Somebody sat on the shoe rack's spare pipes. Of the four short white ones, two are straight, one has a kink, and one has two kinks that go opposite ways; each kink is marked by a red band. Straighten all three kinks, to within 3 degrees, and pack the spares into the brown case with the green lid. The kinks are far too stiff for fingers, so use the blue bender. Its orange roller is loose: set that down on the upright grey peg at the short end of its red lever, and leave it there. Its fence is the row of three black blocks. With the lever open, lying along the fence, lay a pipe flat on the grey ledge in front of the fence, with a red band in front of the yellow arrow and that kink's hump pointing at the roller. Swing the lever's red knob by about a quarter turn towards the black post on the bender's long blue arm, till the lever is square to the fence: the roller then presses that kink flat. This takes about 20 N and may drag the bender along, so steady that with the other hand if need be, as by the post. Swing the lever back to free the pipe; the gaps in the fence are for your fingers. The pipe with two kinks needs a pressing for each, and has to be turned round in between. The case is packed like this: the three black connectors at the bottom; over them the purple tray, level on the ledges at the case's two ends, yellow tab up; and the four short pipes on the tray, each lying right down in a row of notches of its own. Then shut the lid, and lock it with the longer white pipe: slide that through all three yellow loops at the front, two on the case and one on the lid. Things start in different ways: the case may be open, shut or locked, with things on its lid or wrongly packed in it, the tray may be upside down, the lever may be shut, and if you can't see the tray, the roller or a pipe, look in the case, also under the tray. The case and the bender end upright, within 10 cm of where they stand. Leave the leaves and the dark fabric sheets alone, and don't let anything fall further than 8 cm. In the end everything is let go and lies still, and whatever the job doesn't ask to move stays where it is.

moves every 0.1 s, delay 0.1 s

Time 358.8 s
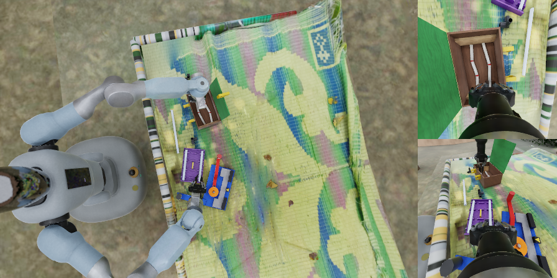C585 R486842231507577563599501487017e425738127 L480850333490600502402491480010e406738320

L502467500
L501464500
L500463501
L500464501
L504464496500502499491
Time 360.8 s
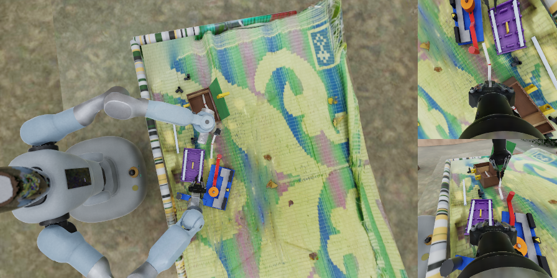C585 R486842231507577563599501487017e425738127 L507843285520598496408520534010e411735307

L503522500e502524501
L501520497499500500491
L501513501
L501508500
L501502501
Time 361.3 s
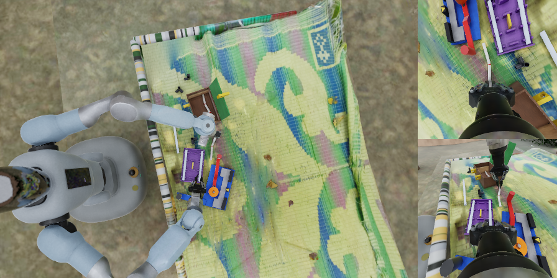C585 R486842231507577563599501487017e425738127 L508851284520598496408520535010e412743306

hold
hold
hold
R505500510498500499500 L500500501501500500514
R511499519496500498500 L500500501501500500511
R520496536494499495500 L500499501500500500508
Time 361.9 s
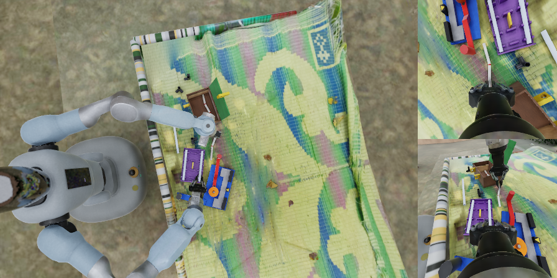C585 R487843234507579561599500487017e427738132 L508852285520598497408520535018e412743306

R528496543493499493500
R529495548492499493504 L500488501
R529496545492500494500e518505549 L500476501
R523496534494500495505e512505538 L498462510501496500500e492483518
R517498524497500497500 L494456519502493500500e488480524
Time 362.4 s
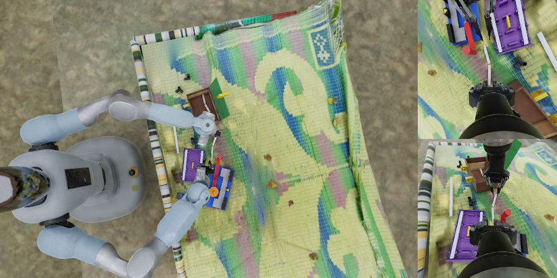C585 R499841255515585550599489490020e436737151 L507844287520598499408519534019e410738309

R510500509 L490455529502489500500
R504500503 L486456537503486501500
L482467546504483501500
L480478553506481500500
L477495554506481500500e483496527
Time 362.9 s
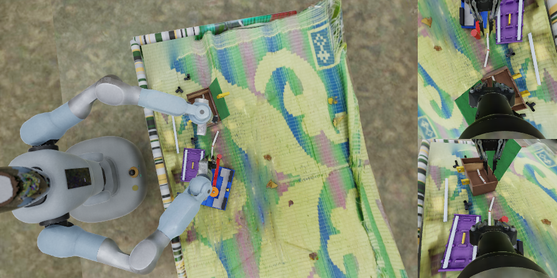C585 R502841258516586549599487490021e437738156 L501826308518598511402517508019e404729320

Re500493505 L478505552505482500500e485504525
Re500492506 L480520544504484500500
R502500499 L483530540505485500500
R502500499 L485529529503489500500
L489522521502493500500
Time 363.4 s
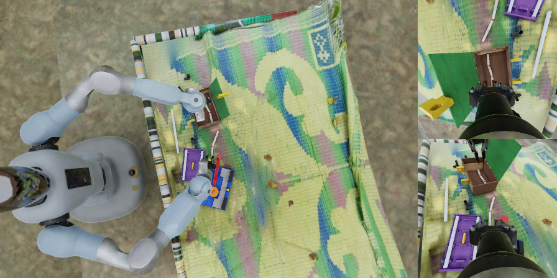C585 R501841258516586549599488490021e437736158 L493835331514596524403519482019e399730329

L495510510501497500500
L498504502
hold
hold
R501507505
R502513511
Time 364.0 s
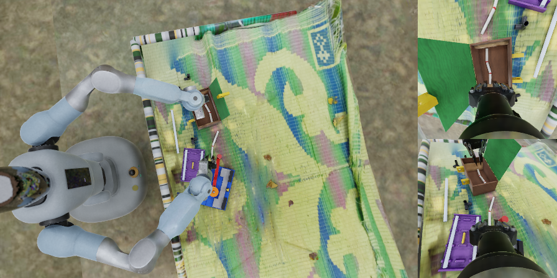C585 R502842258517586549599487490021e438737159 L492837333514596525404519480019e398732330

R501521515
R503524515
R503521509
R502517504
R502511500
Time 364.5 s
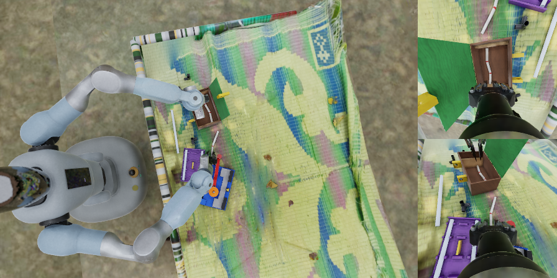C585 R503852264516586549599487490021e439743165 L492837333514596525404519480019e398732330

R500508500
R500504500500499500478
R499502499500499500478
R499502499499500500486
R498502499499500500491
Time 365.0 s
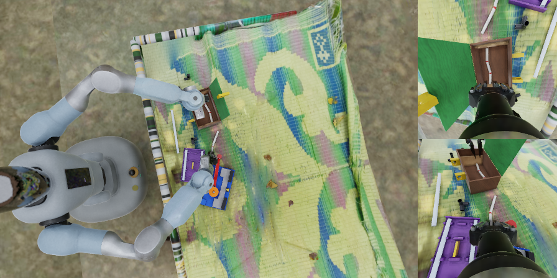C585 R503853264516586549599487490010e439744166 L492837333514596525404519480019e398732330

R498502499500500500491
R498502499500500501491
R498490498
R499479498
R497471491501500498491
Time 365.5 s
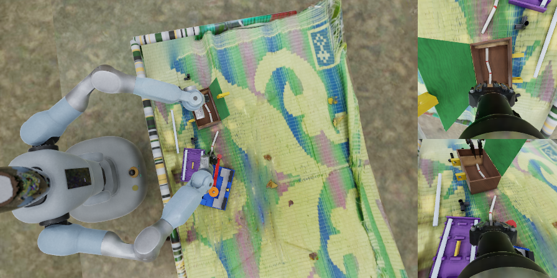C585 R503850263516586548599487490010e438742162 L492837333514596525404519480019e398732330

R493471483502501496491
R487470467503502493491
R481466460504502491491
R483469451504501492491e472489431
R485474448503500494491e469496436
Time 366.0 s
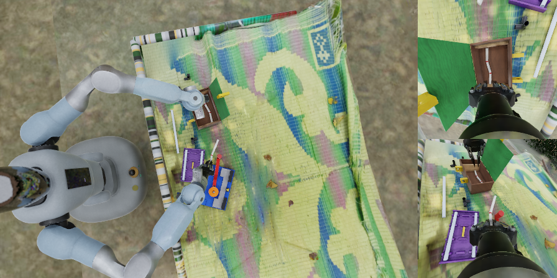C585 R500834245529581551596475485010e431733142 L492837333514596525404519480019e398732330

R498482444502501497491
R506487444
R518501443499501504491
R526511444497501507491
R537520452495500509491e511515511
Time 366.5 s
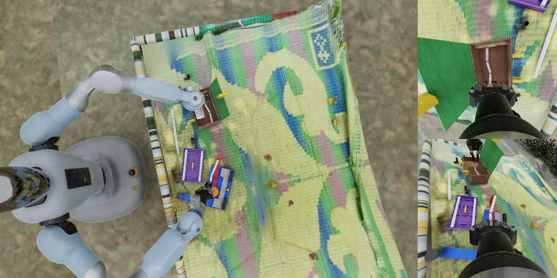C585 R504831218527581552596477485010e422733125 L492837333514596525404519480019e398732330

R540529459494499512491e522522527
R534524473496501509491
R528516478497502505491
R514507488499501503491
R506503495
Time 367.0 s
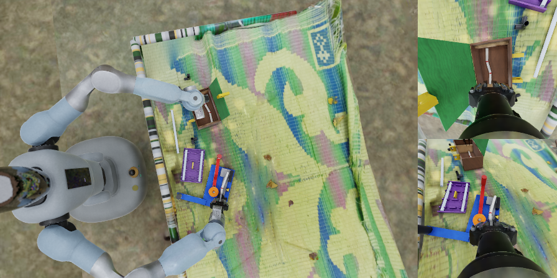C585 R517841205515587546599490487010e429739134 L492837333514596525404519480019e398733330

hold
R498501500
R498501501
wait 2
R499507501 L500507501496501497500
R498514502501499500491 L500515502493502495500
R499517501 L497524506491502494500
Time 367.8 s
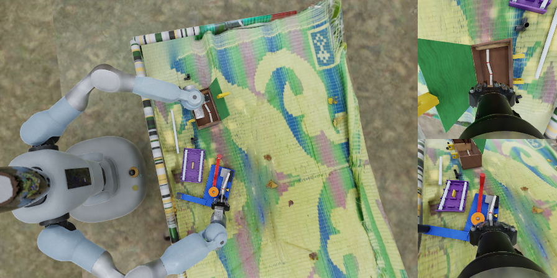C585 R517844205514587547599490488010e430741135 L493839334518596520405522480019e396734333

R501514500 L498529502490503494500
R502509500 L498526501494502496500
R501506500 L498521501
R501503500501501499514 L499513497
R500502500500501500509 L500508499
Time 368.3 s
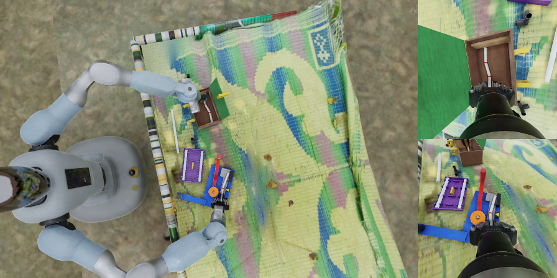C585 R517848205515587548599490487011e430743136 L492850334524596512405526481019e392740339

R498502499500500500507 L501503500499500500480
L501501500499500500480
L500500501500500500489
L499501500500500500491
L499501500500500500491
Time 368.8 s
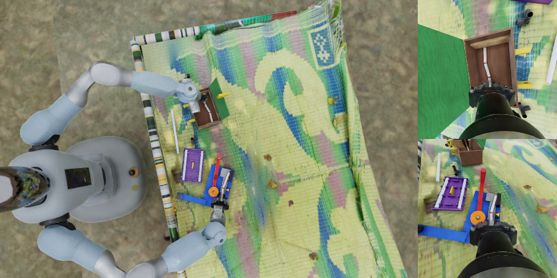C585 R517848205515587548599490488018e429742135 L492850334524596511405526480010e392741339

L499501500500500500491
R500487499
R499475499
R490465500500501501505 L500489500
R478465499500502502505 L500477500
R459467499501504503515e472488459 L503465500
R446470498502506503512e464493452 L503462500
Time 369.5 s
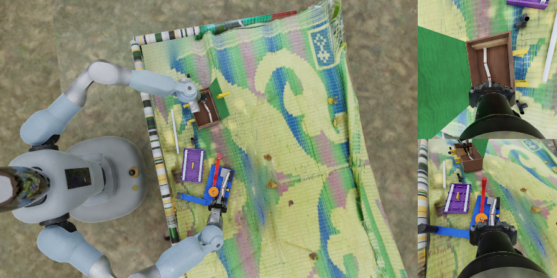C585 R509834202516587546598492482025e422736126 L492844334524597511405525480010e391737339

R436474502503505504520 L502461499
R433478504502504504514 L502461500
R431485502502505504517 L504458494501503500491e495485502
R430490500502506504511 L506455488500505500491e496485499
R432498500502505504509 L509447477499507499491
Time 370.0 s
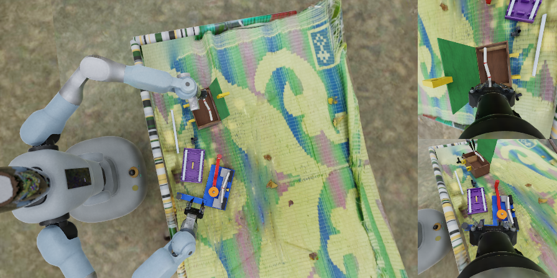C585 R475825199516587546595499468052e401736104 L493822330523597509404525484010e389727339

R435504501502505504500 L510441475500509499490
R450506501502504503500 L512445471500511499491
R463506502501502502500 L513453471500510499491
R482503501 L514471465499512500490
R493501501 L516484456499515500491
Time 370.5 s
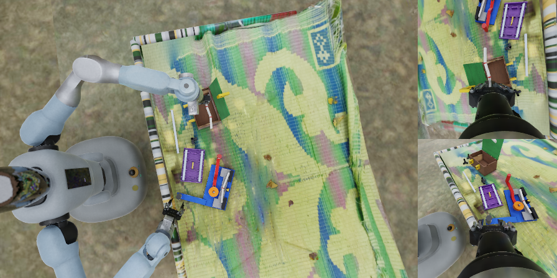C585 R457827199516587547593503463054e389738096 L497801316525597504403525501010e391721334

L516507455499516500491
L515524456499515500490
L512543463499513500491
Re502490502 L511551466500512499490
Re502488502 L507559473500510500490
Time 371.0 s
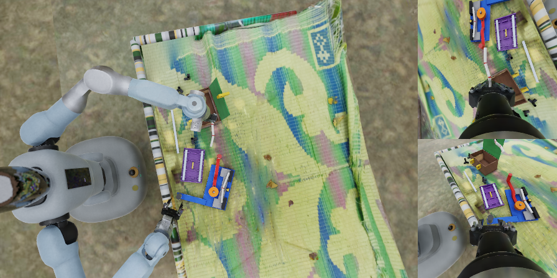C585 R457828199516587547593504463054e388737096 L504814295526596496407527525010e400727325

L505562476500508501490e515540490
L505562481500507501490e513542490
L505559479498506500490
L504546486500504500490
Re502489502 L502535494500503500490
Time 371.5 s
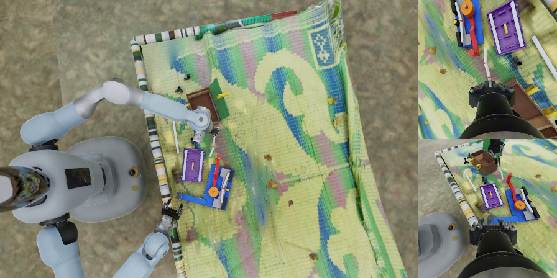C585 R457827199516587547593503463054e389734097 L506843284525596492410526536010e406743320

Re502487503 L502525498
L500523502
L500515500
L500509500e500511499
Re501492502 L501503501e500508500
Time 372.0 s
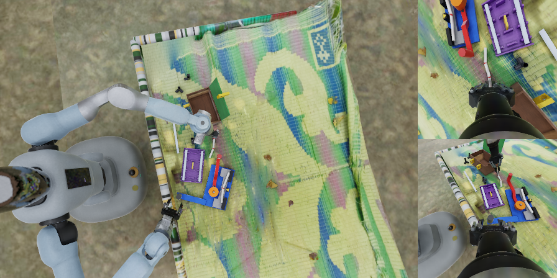C585 R457827199516587547593503463054e390731098 L507852284526596492411527537010e407749318

Re501492502
hold
hold
hold
hold
hold
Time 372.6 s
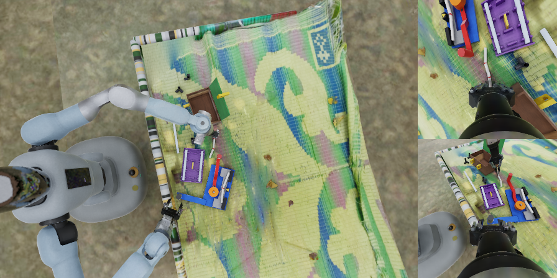C585 R457827199516587547593503463054e390730098 L507852284526596491411527537010e407750318

hold
hold
L500500500501500500514
R500500499 L500500500501500500510
L500500499500500500508
Re500495501 L500500498
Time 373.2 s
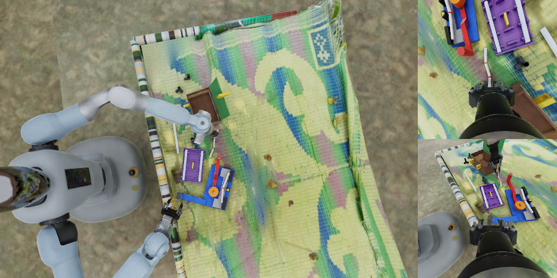C585 R457827199516587547593503463054e390730098 L507852284526596492411527537019e407750318

Re501492502 L500488497
L500476497
L502470491494494501500
L502472486489488502500
Re503485506 L503479482486483503509
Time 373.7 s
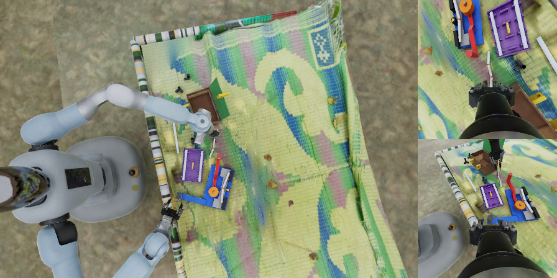C585 R457827199516587547593504463054e390727099 L507842280524596486407527523020e406748320

Re504481507 L503483479483480504509
L502486477482480504511e496515507
L501488479482480504507e494517509
L501487475481479504509
Re504484507 L502487474482480505506
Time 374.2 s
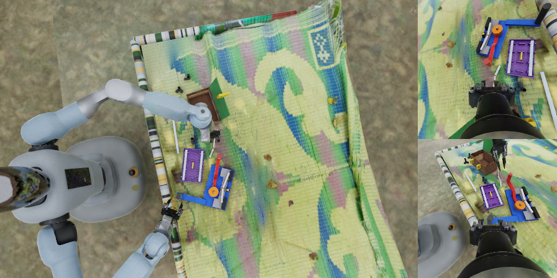C585 R457827199516587547593503463054e391722101 L509834271526591467404521482034e404753323

Re505480509 L501487474482480505509
L502487475482480504507
L500488477483481504509
L500488476483481504506
Re504485508 L499490480487486503506
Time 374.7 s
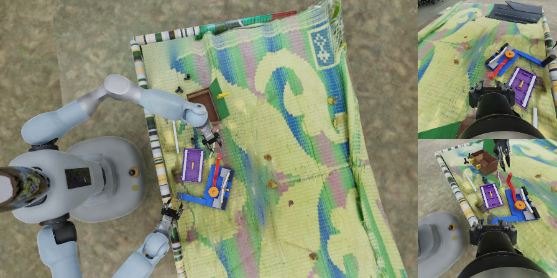C585 R457827199516587547593503463054e392717103 L511827261535581452417502444047e400760328

Re504482510 L498494484491491502500
L499496491495496501500
L498499495e499496502
Le500493502
hold
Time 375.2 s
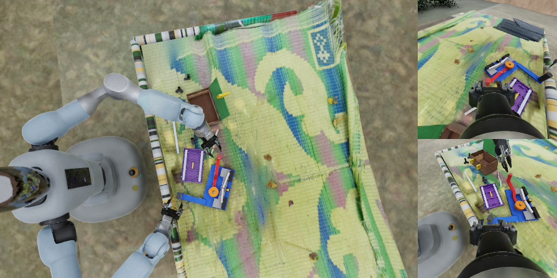C585 R457827199516587547593503463054e394714106 L510826258537577448422496438050e398764330

hold
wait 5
R501507503 L503507498
R502515506 L505515495
R501521508 L505523493
R502522509 L504525493
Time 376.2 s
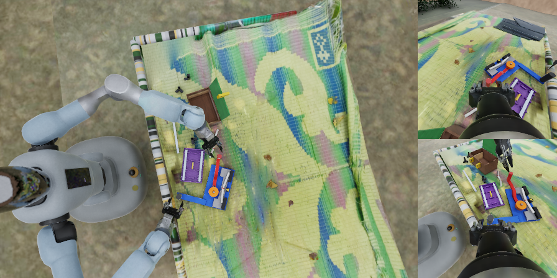C585 R458832201516587547593503463054e397714108 L512829255537577448421496438050e399764328

R501520508 L505523495e507500490
R501517507 L505520496e507497491
R501510504 L503512500
R500503502 L501504501
R501500501501500500460 L500500500500500500462
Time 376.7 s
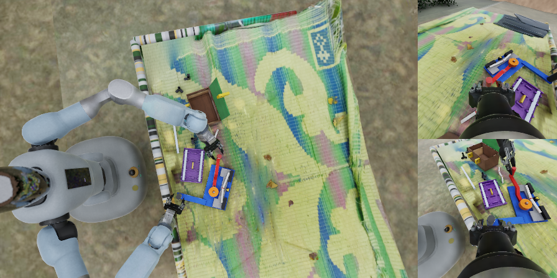C585 R458839203516587547593503463054e403716111 L514837254537577448422496438050e401765324

R500499501501500500460 L500500500500500500462
R500500501500500500469 L500500500500500500472
R499500501500499500488 L500500499499500500488
R499500501500499500488 L500500499499500500488
R499499501500500500488 L500500500500500500488
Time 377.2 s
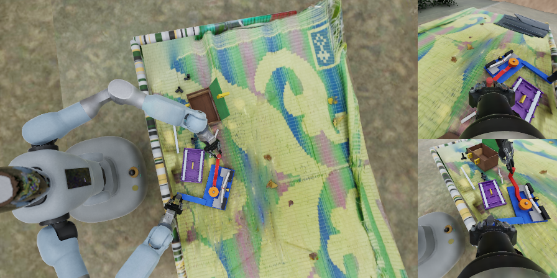C585 R459839203516587547593503462027e403716111 L514837254537577448422496438024e400765326

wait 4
L488500500500498500490
L476499501500496500490
L469499498499495500490
L469499497499495500490
L473499495500497500490e485493520
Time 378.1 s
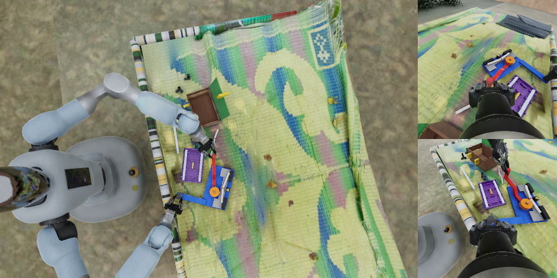C585 R459839203516587547593503462027e403716111 L504836254541577451427496432024e394767333

L477500495500498500490e490487515
L479500494501498500490
L480500493500498500490
L480500492500498500490
L481500492499497501490e494491509
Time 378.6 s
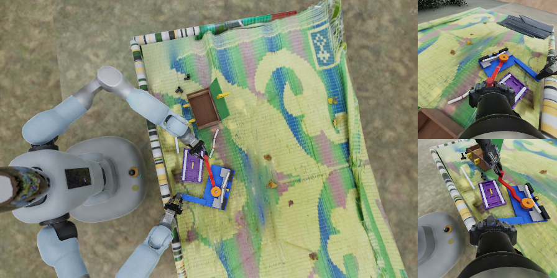C585 R459839203516587547593503462027e403716111 L494836252544577453430496428024e388766340

L480500491500497501490e495488508
L480500490500498500490
L480500488500498500490
L482500488500498500490e497493504
L482500487500498500490e500488503
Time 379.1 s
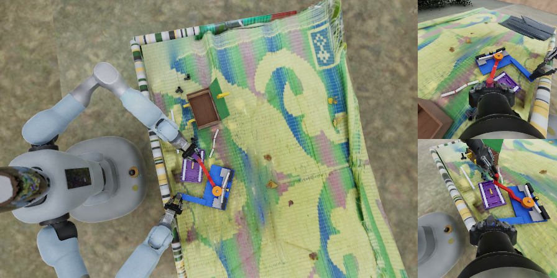C585 R458839203516587547593503462027e403716111 L487835249547577456435496424024e385764343

R500499502 L480500485500498501490
R501498502 L478499480499499501490
R503498502 L476499475498500501490
R504497503 L473498467497500502490e507489496
R505496504 L469497460497500502490e511486493
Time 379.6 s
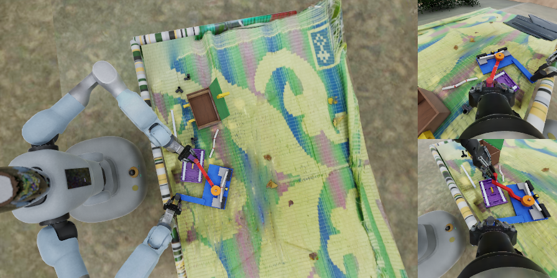C585 R457840202515588546593504463027e403716111 L483836248552577464444499417024e385762343

R505495505 L465497452498501502490
R506495505 L464496445496502502490
R506495506 L465496438495502502490e520497482
R505495506 L467495436494502502490e524495477
R501495508 L474495446497502501490
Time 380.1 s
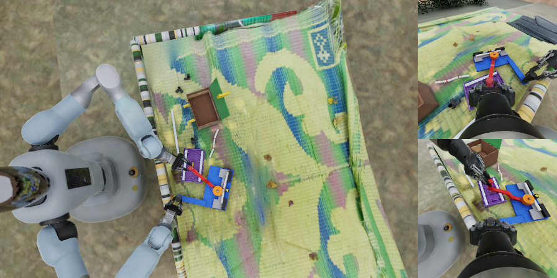C585 R459840201516588545592503462027e403716111 L472835233554578466449498414024e391759339

R498495508 L484496462498499500490
R498496508 L491496475
R498496507 L495497487e505497495
R498496507 L501498503498503500490e496490507
R498496507 L504498515498506500490
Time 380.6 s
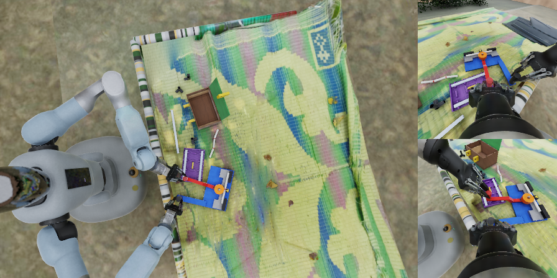C585 R459840202516588546592503462027e403716111 L469835225554577465449497414024e394758335

R498497506 L513499530499507501490
R500499503 L520501540500507500490
L528502542500506500490
L532503541501505500490e494478507
L537503536501506500490e503477499
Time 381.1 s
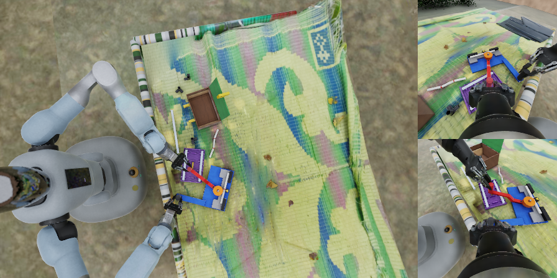C585 R458839204516587547593504463027e403716111 L479835242547577456436495423024e390751341

L540503534501506500490
L544503528500506500490
L545503524500506500490
L548503518500506500490
L548503514501506500490
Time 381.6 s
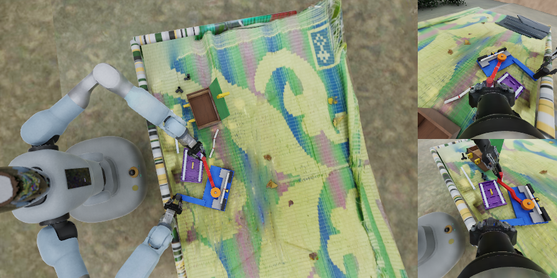C585 R458839204516587547593504463027e403716111 L498836252541577451427495432024e395747334

L549502507501507499490
L549502503500507499490
L541502500500505500490
L533502499500503500490
L518501501
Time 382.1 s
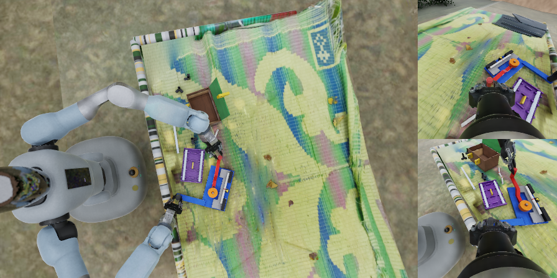C585 R458839204516587547593504463027e403716111 L517837252534577447419495441024e407749318

L507500503
L502500504
L502500503
L502500503
L502500504
L502500504
L502500504
L502500503
L502500503
R500500499500500500529 L502500503500499500517
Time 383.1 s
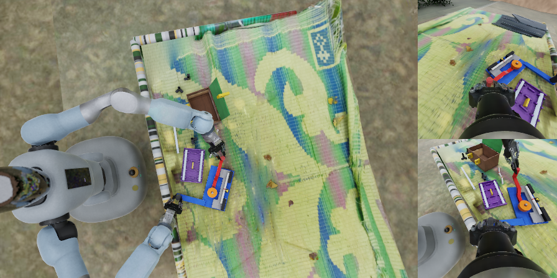C585 R458839204516587547593504463027e403716111 L519837251534577446419495442024e409751314

R500500499500500500529 L502500503500499500517
R500500500500500500524 L501500503500499499513
R499500500500500501507
L499500498
L500499496
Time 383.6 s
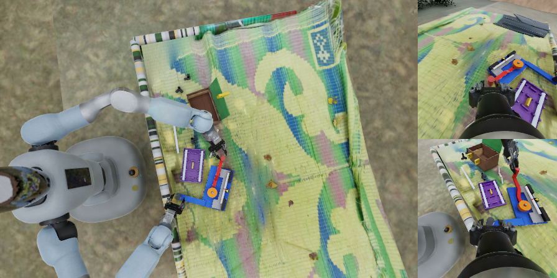C585 R459839203516587547593503463054e402716111 L519837253536577447420496440039e408750315

L500500497
R498500500 L500500497
L500500497
R498488497 L498488498
R497475494 L497477500
R497464491 L494471505501501500500
R497460489 L490474508502501501500
R508472493500499499500 L476488514505504503500
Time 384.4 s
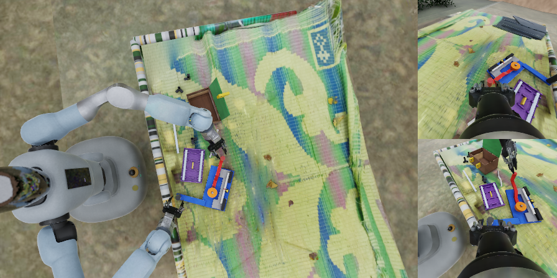C585 R458826200515587547593504463054e398712109 L517828255535578448420496440039e406744319

R518486496499499500500 L465500520508506505500
R538501497496498500491e529481531 L454509528511507506500
R554510499494498500491e544484543 L448510529512508507500
R564515498493498501486 L445510530513508507500
R566516499494498501491 L446510530513508507500
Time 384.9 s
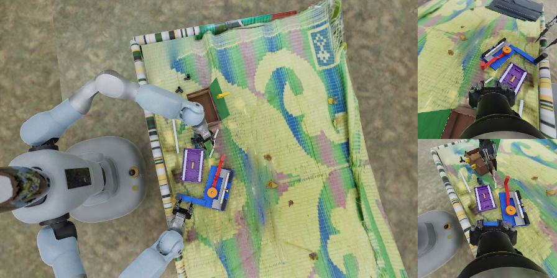C585 R476826200511590541594503467045e408708121 L496831269521589461414498449039e399734328

R570515498494498500487 L447510529512508507495
R569515498494498500491 L450510528511508507495
R568515497493498500487e538530544 L462507521509506505500
R566514497493498500491e535537543 L473505514506504504500e494480498
R552510498496500500491 L486502506503502502500e499482494
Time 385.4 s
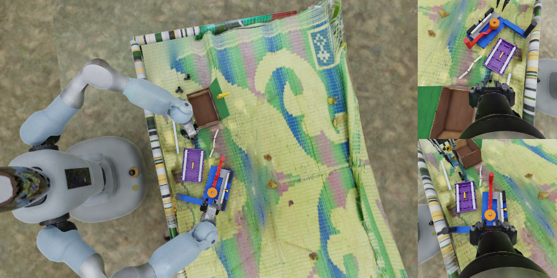C585 R507834200507595532596502473027e427715143 L475835281508596474409497458035e393725333

R539507497497500499495 L495501504
R520504496
R508501498
hold
hold
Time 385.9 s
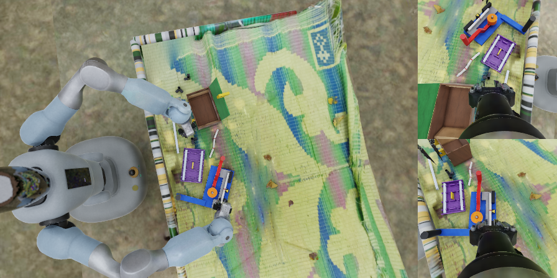C585 R517835199508595529596501473023e433724152 L474836282508597476409497459035e393721332

hold
R500508503
R501516506
R501523508
R502524507
R502521504
